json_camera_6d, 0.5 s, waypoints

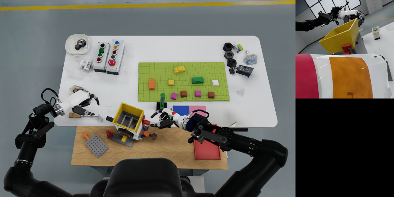R 18 99 1055, -100 3 9, 5 -63 77, 42, tips -72 106 182, -80 175 201, -69 120 145, -87 120 134, -108 124 127. L -243 49 1101, 80 51 32, 36 -83 41, 45, tips -1 134 173, 4 201 183, 17 144 132, 32 153 122, 53 161 116. Camera 1207, -2 -41 -91
{"right": {"position": [0.018, 0.099, 1.055], "rotation": [-0.082, -0.772, -0.630, 0.051, -0.635, 0.771], "gripper": 0.042, "thumb": [-0.072, 0.106, 0.182], "index": [-0.080, 0.175, 0.201], "middle": [-0.069, 0.120, 0.145], "ring": [-0.087, 0.120, 0.134], "little": [-0.108, 0.124, 0.127]}, "left": {"position": [-0.243, 0.049, 1.101], "rotation": [-0.477, 0.215, 0.852, 0.363, -0.835, 0.413], "gripper": 0.045, "thumb": [-0.001, 0.134, 0.173], "index": [0.004, 0.201, 0.183], "middle": [0.017, 0.144, 0.132], "ring": [0.032, 0.153, 0.122], "little": [0.053, 0.161, 0.116]}}

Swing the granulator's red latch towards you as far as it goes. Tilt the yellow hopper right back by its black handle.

{"right": {"position": [0.004, 0.106, 1.063], "rotation": [-0.084, -0.772, -0.630, 0.048, -0.634, 0.772], "gripper": 0.040, "thumb": [-0.072, 0.105, 0.182], "index": [-0.080, 0.175, 0.201], "middle": [-0.069, 0.120, 0.145], "ring": [-0.087, 0.120, 0.134], "little": [-0.108, 0.124, 0.127]}, "left": {"position": [-0.224, 0.059, 1.082], "rotation": [-0.381, 0.288, 0.879, 0.424, -0.790, 0.443], "gripper": 0.042, "thumb": [-0.001, 0.134, 0.173], "index": [0.004, 0.201, 0.183], "middle": [0.017, 0.144, 0.132], "ring": [0.032, 0.153, 0.122], "little": [0.053, 0.161, 0.116]}}
